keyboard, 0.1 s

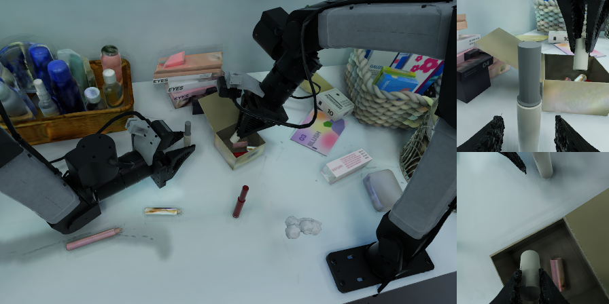R 94 496 406, -44 86 -25, -12 22 97, 14. L -19 530 389, 77 7 63, 63 -1 -78, 39. Camera 574, 11 81 57, 99 -13 0

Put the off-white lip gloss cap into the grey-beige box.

R> f2 x14 L> a3 r4 s3 z7
